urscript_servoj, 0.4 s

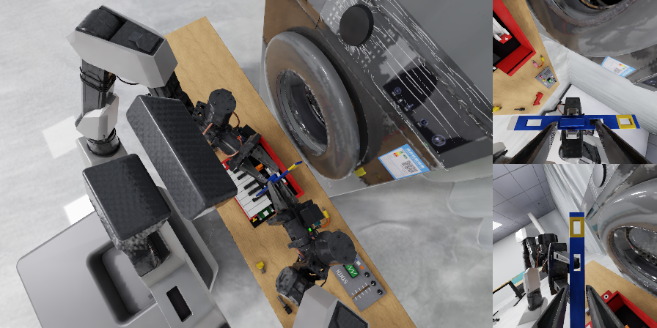R joints 23 97 -25 -72 58 9, 288 -73 609, 14 99 -8, 83 -16 -53, 17. L joints -49 102 -38 -63 -21 -98, 286 -46 619, 30 -94 -17, 53 1 85, 43. Camera 186 -105 1167, 13 19 -97, 83 -56 0
servoj([0.4001, 1.6909, -0.4329, -1.2572, 1.0170, 0.1516]) # right
rq_move(206) # right
servoj([-0.8585, 1.7886, -0.6590, -1.1024, -0.3717, -1.7065]) # left
rq_move(131) # left

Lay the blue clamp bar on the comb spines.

rq_move(250) # right
servoj([-0.8616, 1.8052, -0.6805, -1.0869, -0.3735, -1.6977]) # left
rq_move(141) # left
